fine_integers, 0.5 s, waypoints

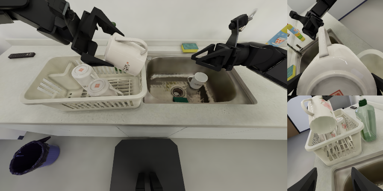R 492 -170 200, 5 99 -15, 93 -10 -35, 46. L 475 105 249, -22 -92 -32, -80 36 -48, 90. Base. Camera 220 24 413, 51 -1 -86, -2 -100 0
49157,-17014,19987,-15191,-9922,-9130,4614,47547,10458,24855,8266,-19386,12173,9027,0,0,0

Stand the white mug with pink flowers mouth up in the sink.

47322,-12716,23946,-13605,-8958,-9810,4750,48491,5786,24942,7550,-17318,13943,4864,0,0,3
